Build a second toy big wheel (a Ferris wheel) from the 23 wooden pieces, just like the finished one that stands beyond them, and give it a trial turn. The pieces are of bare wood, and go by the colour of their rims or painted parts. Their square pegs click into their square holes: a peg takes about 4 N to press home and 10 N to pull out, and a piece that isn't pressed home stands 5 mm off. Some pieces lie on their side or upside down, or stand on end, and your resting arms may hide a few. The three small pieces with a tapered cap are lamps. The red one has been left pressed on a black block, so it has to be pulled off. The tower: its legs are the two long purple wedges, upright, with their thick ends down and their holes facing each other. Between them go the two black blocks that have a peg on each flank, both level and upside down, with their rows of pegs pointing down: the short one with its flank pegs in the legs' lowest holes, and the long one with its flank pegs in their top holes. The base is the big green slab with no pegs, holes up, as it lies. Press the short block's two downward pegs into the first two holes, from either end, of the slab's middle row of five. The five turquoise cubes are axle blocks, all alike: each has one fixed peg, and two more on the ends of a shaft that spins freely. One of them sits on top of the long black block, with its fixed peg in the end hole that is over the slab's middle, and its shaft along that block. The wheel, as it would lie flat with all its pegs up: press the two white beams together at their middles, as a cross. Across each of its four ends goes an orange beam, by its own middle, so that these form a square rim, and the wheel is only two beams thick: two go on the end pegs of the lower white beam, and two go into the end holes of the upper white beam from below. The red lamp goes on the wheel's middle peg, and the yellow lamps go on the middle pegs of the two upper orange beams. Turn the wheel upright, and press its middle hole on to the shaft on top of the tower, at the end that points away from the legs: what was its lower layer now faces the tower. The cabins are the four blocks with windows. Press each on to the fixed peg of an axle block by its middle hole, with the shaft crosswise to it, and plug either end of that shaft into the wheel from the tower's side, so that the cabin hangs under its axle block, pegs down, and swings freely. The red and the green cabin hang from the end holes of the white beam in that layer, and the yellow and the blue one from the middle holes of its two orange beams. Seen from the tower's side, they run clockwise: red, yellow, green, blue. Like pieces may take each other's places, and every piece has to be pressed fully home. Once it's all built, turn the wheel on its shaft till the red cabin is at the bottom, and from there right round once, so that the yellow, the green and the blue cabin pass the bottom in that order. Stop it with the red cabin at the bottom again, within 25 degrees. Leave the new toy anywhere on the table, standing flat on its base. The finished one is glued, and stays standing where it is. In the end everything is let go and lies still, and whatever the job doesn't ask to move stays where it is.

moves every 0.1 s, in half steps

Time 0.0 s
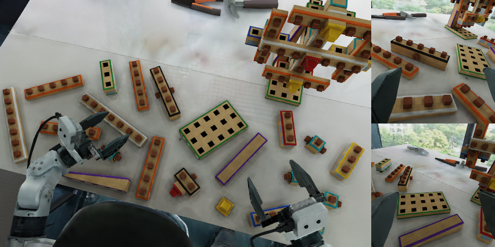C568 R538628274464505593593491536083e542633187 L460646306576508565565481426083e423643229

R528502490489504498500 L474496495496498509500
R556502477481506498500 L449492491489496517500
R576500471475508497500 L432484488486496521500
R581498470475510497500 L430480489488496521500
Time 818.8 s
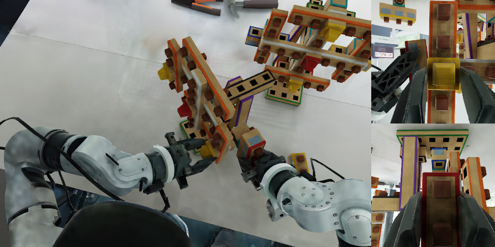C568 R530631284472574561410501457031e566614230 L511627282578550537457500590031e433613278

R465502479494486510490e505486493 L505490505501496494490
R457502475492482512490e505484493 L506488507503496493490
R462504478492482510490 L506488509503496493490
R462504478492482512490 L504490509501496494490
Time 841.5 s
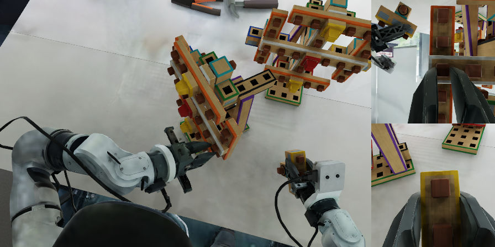C568 R558649285482539590598509515032e562617200 L512626283579549537457501590013e435615278

R480454502546490506490
R481460498546490506490
R481462496544490507490
R479466497543490507490
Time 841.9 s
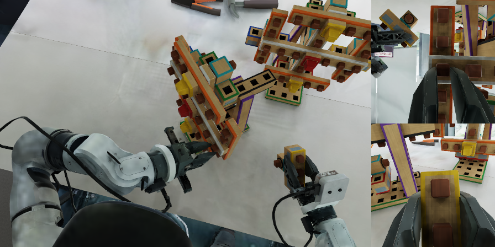C568 R555642286477511597597510522032e557625197 L512626283579549537457501590013e435615278

R476464495543490507490
R476464495543490507490
R476466493543490507490
R476468493543490509490
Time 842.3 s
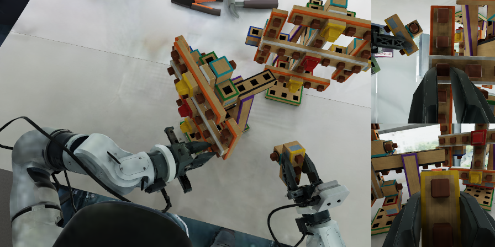C568 R552636286473485595595509528032e552633199 L512626283579549537457501590013e435615278

R475468491543490509490
R475470491543490507490
R475470491543488507490
R474470492543488507490
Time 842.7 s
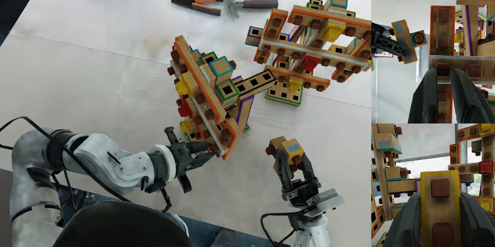C568 R549630285470459586593505535032e546641204 L512626283579549537457501590013e435615278

R475470489541490509490
R475470489541490511490
R475470489541490511490
R475470489543490511490
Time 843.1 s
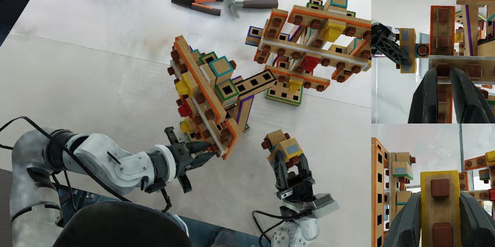C568 R545624284470436571592502540032e541645211 L512626283579549537457501590013e435615278

R473482488530492506490
R475492487515494503490
R475496489506496501490
R471494490506494501490
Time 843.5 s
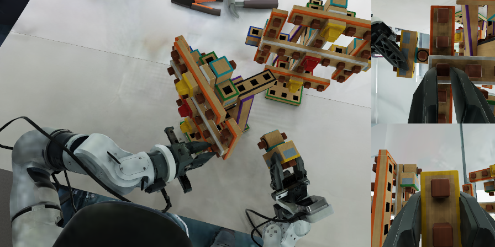C568 R543623283471429565591501541032e538647214 L512626283579549537457501590013e435615278

R469494490508494498490
R467494491506494499490
R470496492506494499490
R474496493504494499490
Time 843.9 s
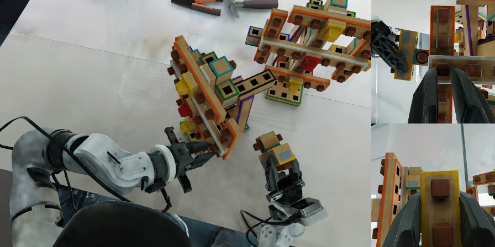C568 R541622282472427562591500541032e537647213 L512626283579549537457501590013e435615278

R481498496502494500490
R481498498502494498490
R484498500
R484498500
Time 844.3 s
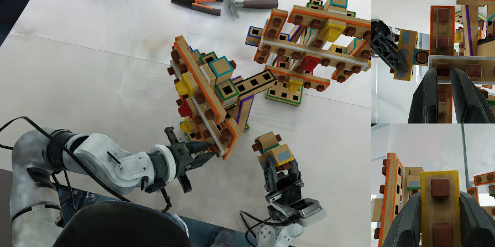C568 R540622281471427562591500542032e536648213 L512626283579549537457501590013e435615278

R485498499
R487496499
R492498500
R496498499
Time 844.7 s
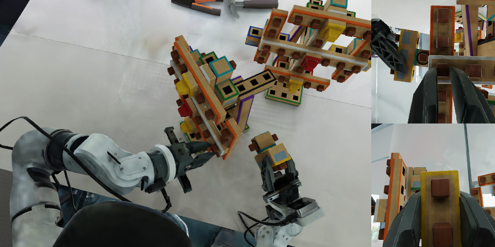C568 R539622281470427561590499543032e537647213 L512626283579549537457501590013e435615278

hold
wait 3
R496494511500490490490
R493486522500480480490
R492484530498474472490
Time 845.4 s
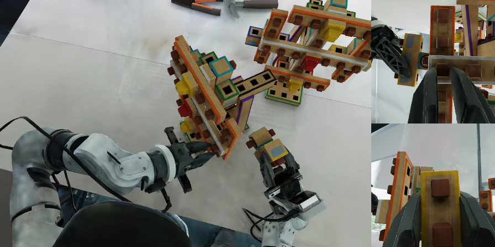C568 R537620283458430557586489551032e540646217 L512626283579549537457501590013e435615278

R497488531496474474490
R497488531496474474490
R499486531496474474490
R496492519496482482490
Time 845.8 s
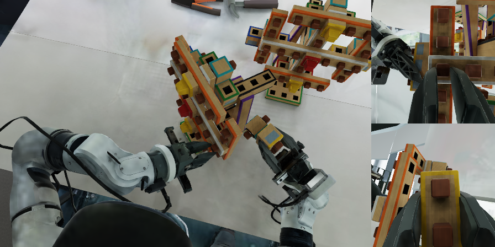C568 R535617288437440548572475564032e547642224 L512626283579549537457501590013e435615278

R493496508496492491490
R492498500497496497490
R489496498
R490496500499498496490
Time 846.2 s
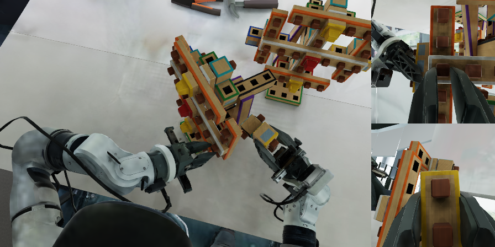C568 R532617288433442547569474567032e548641225 L512626283579549537457501590013e435615278

R496496501
R500496502
R504496501
R504496501
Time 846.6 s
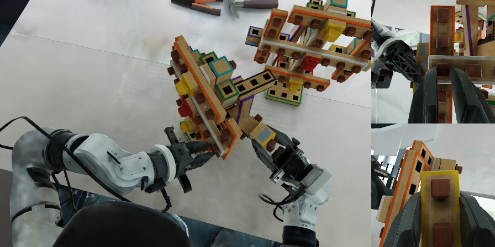C568 R532617288432443546568473568032e548641225 L512626283579549537457501590013e435615278

R506496501
R507496503
R507496503
R504496501
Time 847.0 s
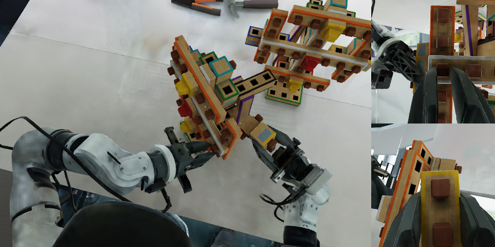C568 R532617288432444546568473568032e549641224 L512626283579549537457501590013e435615278

R504498501
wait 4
R493500495
R484500491500498502490
R481500490
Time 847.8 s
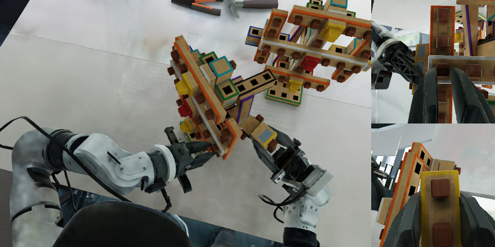C568 R532617288433443547569474568032e548641224 L512626283579549537457501590013e435615278

R482502492
R487504495
R491504496
R489502494
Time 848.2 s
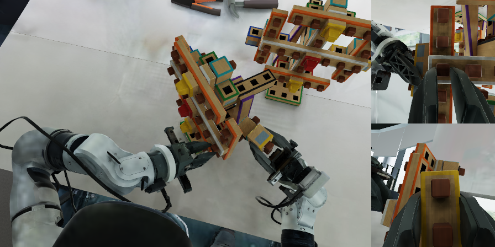C568 R530617287432443546569474568032e548642223 L512626283579549537457501590013e435615278

R486502493
R484502493
R487502495
R489502498
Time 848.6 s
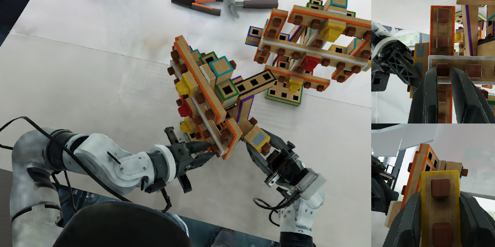C568 R529617286432443546569474568032e548642222 L512626283579549537457501590013e435615278

R490500500
R490498502
R490496502
R491496504
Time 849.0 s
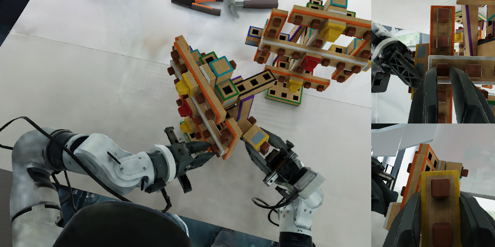C568 R528616287433443547569474568032e548642222 L512626283579549537457501590013e435615278

R491494504
R490496500
R487498499
R490502494498508509490
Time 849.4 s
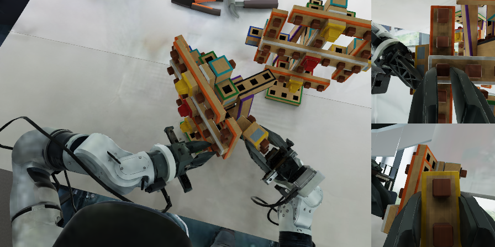C568 R528616288434442548570476567032e547642221 L512626283579549538456501590013e435615278

R492506492492518518490
R493508489491524523490
R493506489491524523490
R495506489491526525490
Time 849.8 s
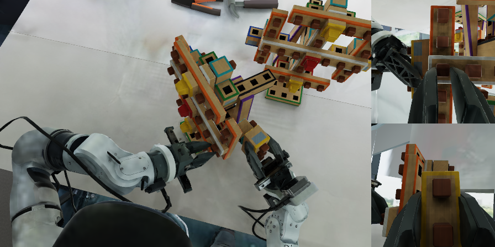C568 R529617286452438562583492556031e543645214 L512626283579549538457501590013e435615278

R493508487489526525490
R492506490495514513490
R488502492
R487500495
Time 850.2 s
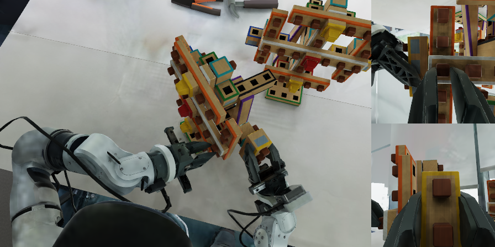C568 R530618286464436568588502547031e539646210 L512626283579549537457501590013e435615278

R487500495
R487500495
R487500495
R489500496
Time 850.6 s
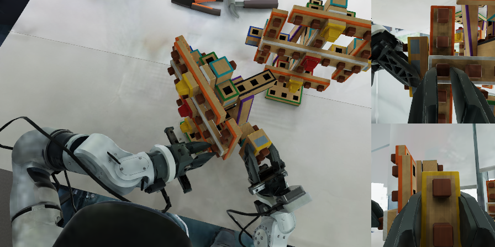C568 R530618286465436569589501546031e539646210 L512626283579549537457501590013e435615278

R489500496
R489500496
R491500496
R505500503500498500490
R521500512
R534498513503494495490
R546498512503492493490
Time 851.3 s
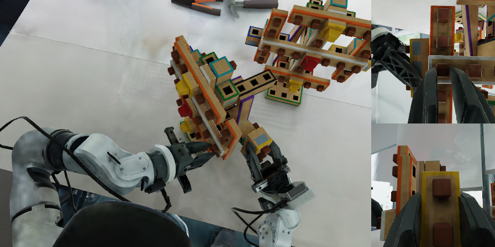C568 R531617286459436565586497551031e541645213 L512626283579549537457501590013e435615278

R550498503505486487490
R544496494508480482490
R541496491510478479490
R539496491509482484490
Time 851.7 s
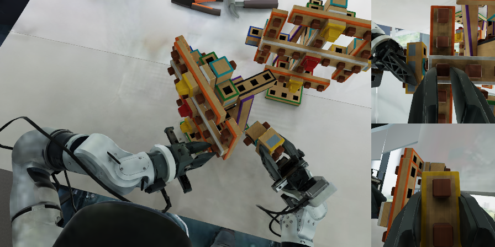C568 R535617285443439555577483562031e547642217 L512626283579549537457501590013e435615278

R535496492507486486490
R523496493505492493490
R513496493502496498490
R504494491502498498490
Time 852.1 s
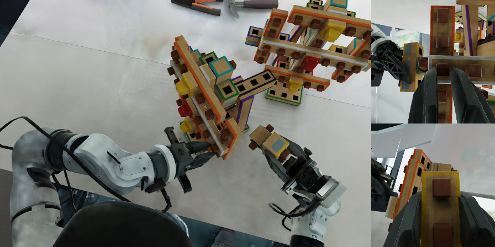C568 R537617283433442547569475568031e550640220 L512626283579549537457501590013e435615278

R502492491502500498490
R505492495
R508494500
R511496504
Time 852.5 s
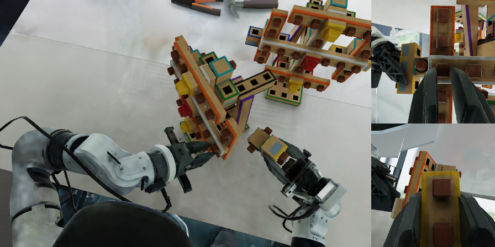C568 R536617282432443545568474569031e550640220 L512626283579549537457501590013e435615278

R511496504
R511496504
R511496504
R509498502
R504498501
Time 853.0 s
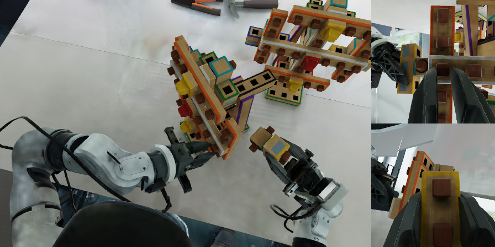C568 R537616282432443546569474568031e550640220 L512626283579549537457501590013e435615278

hold
hold
hold
hold
R488508513
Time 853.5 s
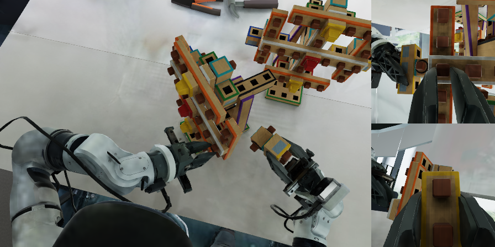C568 R537616283433442547569474568031e550640220 L512626283579549537457501590013e435615278

R477518526502498500490
R469524534
R468528530
R472524523501500496490
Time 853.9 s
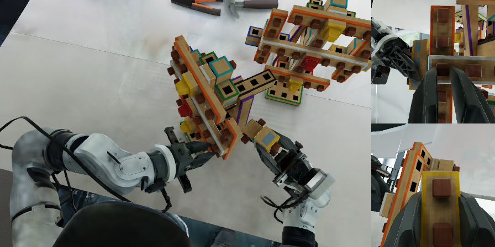C568 R533619287433441546569474567031e547642225 L512626283579549537457501590013e435615278

R481516515
R482512512
R482512512
R480512513
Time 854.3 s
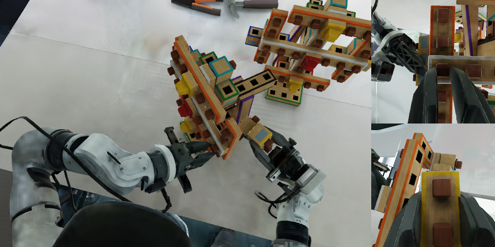C568 R531621290433441546569473567031e546642227 L512626283579549537457501590013e435615278

R482512512e501496514
R482510512e501494514
R484510512
R488506509
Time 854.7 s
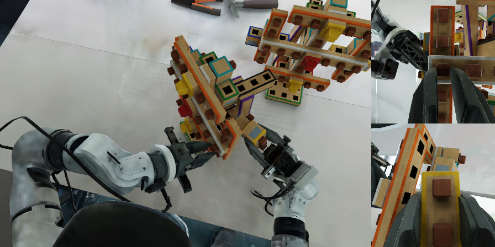C568 R529622291432442546569472567031e546642229 L512626283579549537457501590013e435615278

R489504507
R493502504
R492500502
R492500502
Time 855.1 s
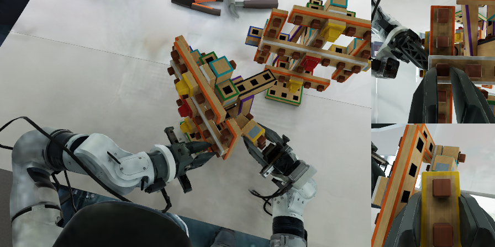C568 R529623292433442546569473567031e545642230 L512626283579549537457501590013e435615278

R492500502
R494500501
R496502501
hold
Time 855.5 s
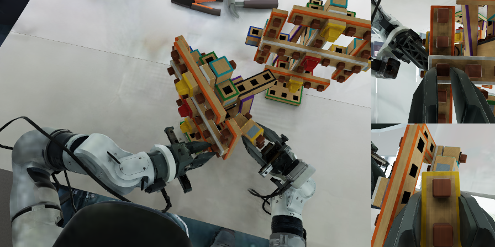C568 R528623292432442545569473567031e546642229 L512626283579549537457501590013e435615278

hold
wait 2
R504484489495502495490
R507468478490504490490
R502462471489502488490
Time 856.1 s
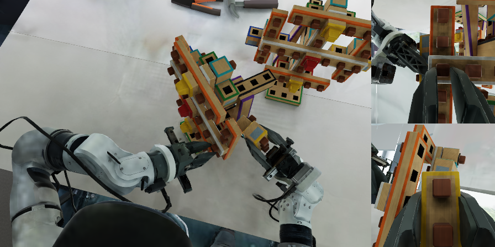C568 R530620290431447549569472567031e549641225 L512626283579549537457501590013e435615278

R492464475492502492490
R495478487
R499488494
R504494499
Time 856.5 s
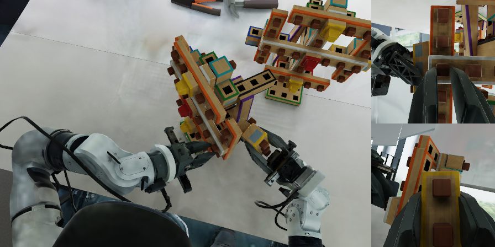C568 R528617287429450550568472568031e552639220 L512626283579549537457501590013e435615278

R504496499
R506498499
R506498499
R504500499
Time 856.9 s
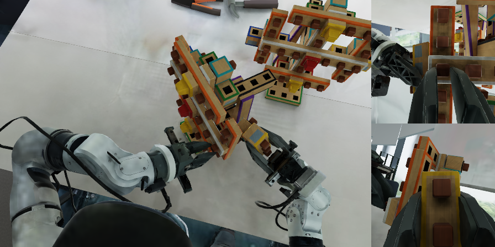C568 R529617287430450551568472568031e552638220 L512626283579549537457501590013e435615278

hold
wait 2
R498500498
R493500495
R491500496
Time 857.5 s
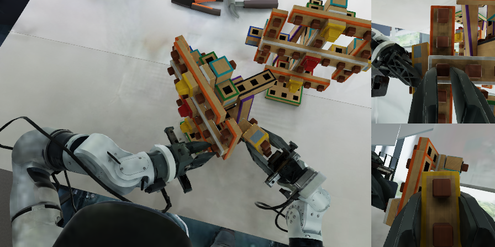C568 R528617287430450551569472567031e552639219 L512626283579549537457501590013e435615278

R489500496
R492498500
R492498502
R495496503
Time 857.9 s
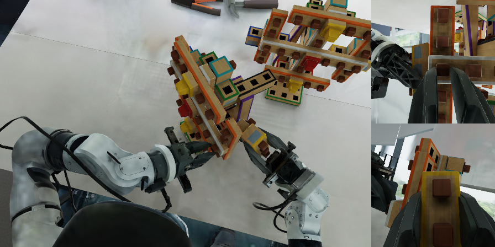C568 R528616287430450551569472567031e552639219 L512626283579549537457501590013e435615278

R493494506
R493494506
R493494504
R492496502
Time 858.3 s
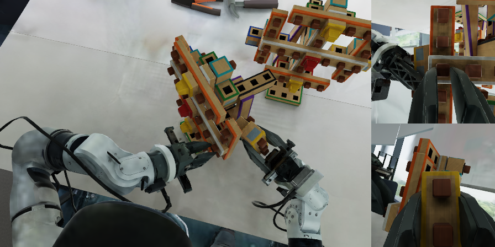C568 R527615288430450552569473567031e552638219 L512626283579549537457501590013e435615278

R492498500
R493500495496508509490
R496504493492518518490
R500506492491524525490
